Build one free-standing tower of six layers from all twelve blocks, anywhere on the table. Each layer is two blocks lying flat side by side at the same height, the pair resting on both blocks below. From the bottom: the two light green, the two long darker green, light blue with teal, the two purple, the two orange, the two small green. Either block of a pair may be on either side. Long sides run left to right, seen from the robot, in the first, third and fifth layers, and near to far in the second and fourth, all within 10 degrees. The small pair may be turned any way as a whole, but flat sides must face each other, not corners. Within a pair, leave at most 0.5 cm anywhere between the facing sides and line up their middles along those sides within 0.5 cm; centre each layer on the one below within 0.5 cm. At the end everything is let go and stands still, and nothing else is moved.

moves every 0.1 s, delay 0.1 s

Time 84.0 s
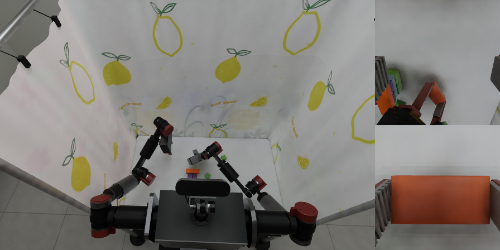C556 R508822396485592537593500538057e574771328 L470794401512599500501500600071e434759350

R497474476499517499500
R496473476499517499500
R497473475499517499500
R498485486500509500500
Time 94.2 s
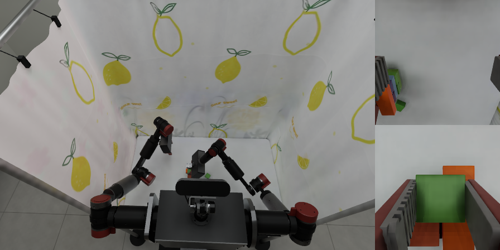C556 R499810369459591501504501600028e581771332 L470794401512599500501500600071e434759350

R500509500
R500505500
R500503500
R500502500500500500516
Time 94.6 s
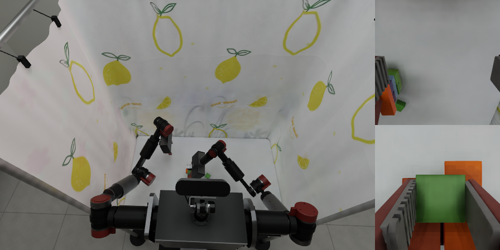C556 R499812369459591501503501600028e582772331 L470794401512599500501500600071e434759350

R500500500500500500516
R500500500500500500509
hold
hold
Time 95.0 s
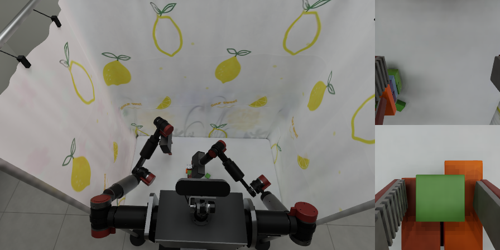C556 R499813369459591501504501600044e582772331 L470794401512599500501500600071e434759350

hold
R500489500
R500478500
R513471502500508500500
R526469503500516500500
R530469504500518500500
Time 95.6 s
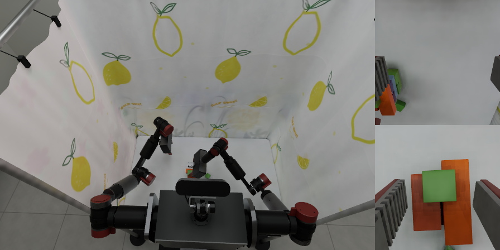C556 R505801370460591506515501599044e583771333 L470794401512599500501500600071e434759350

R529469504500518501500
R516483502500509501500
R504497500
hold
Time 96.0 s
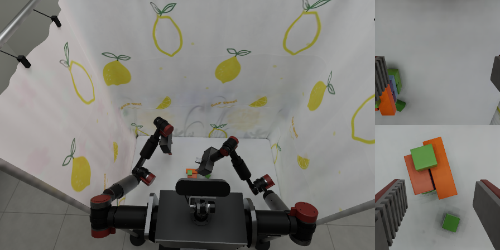C556 R512793371460591512531501595044e586772332 L470794401512599500501500600071e434759350

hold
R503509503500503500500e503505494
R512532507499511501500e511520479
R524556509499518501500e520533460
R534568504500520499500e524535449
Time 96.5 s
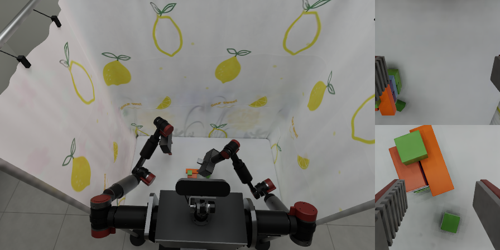C556 R518806373461591517544502590044e590778324 L470794401512599500501500600071e434759350

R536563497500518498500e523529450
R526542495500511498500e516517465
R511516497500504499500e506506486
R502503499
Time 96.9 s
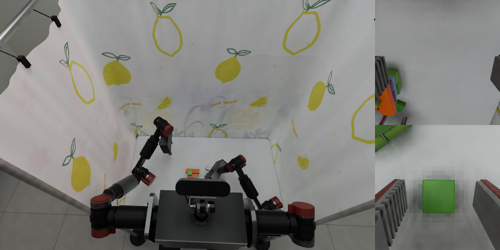C556 R529825372468592524560500580044e597787309 L470794401512599500501500600071e434759350

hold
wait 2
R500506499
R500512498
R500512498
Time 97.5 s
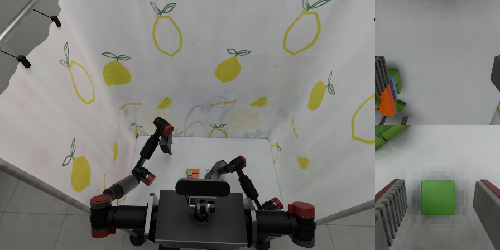C556 R528827372467591524560501580044e597788308 L470794401512599500501500600071e434759350

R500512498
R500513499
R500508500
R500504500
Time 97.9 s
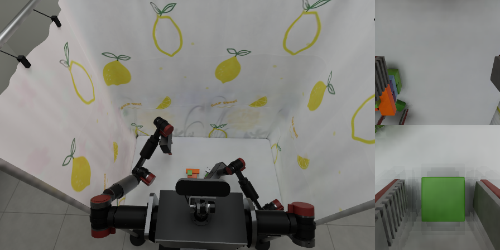C556 R528831371467591524560501580044e598789306 L470794401512599500501500600071e434759350

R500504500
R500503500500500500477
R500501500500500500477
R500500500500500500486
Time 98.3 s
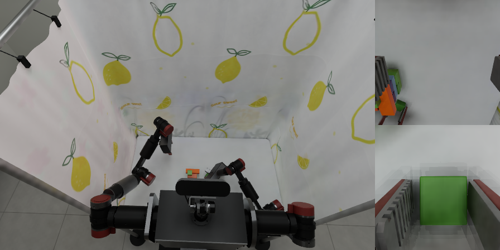C556 R528832371467591524560501580027e598789305 L470794401512599500501500600071e434759350

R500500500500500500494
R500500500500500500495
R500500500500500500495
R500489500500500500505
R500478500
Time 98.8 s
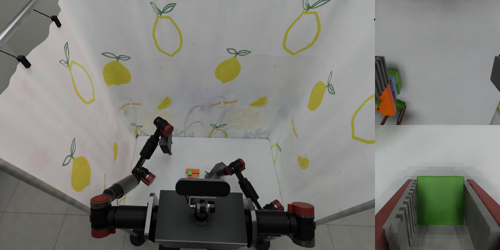C556 R529831371468592524560501580027e597788307 L470794401512599500501500600071e434759350

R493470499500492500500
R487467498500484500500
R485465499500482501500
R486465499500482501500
